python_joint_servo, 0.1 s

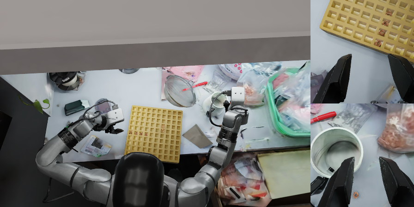R joints -50 -38 -10 25 -14 72 42, 397 -319 122, 66 -4 -75, 4 -100 9, 33. L joints -42 82 -41 -23 -47 41 -43, 256 139 94, 20 -55 -81, -94 -34 1, 49. Camera -9 -23 1015, 38 3 -92, 10 -99 1
right.servo_j([-0.881, -0.663, -0.181, 0.439, -0.238, 1.264, 0.737])
right.gripper.move(0.033)
left.servo_j([-0.724, 1.428, -0.723, -0.395, -0.820, 0.713, -0.754])
left.gripper.move(0.049)

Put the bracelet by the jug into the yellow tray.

right.servo_j([-0.668, -0.803, -0.125, 0.172, -0.158, 1.288, 0.974])
right.gripper.move(0.034)
left.gripper.move(0.050)
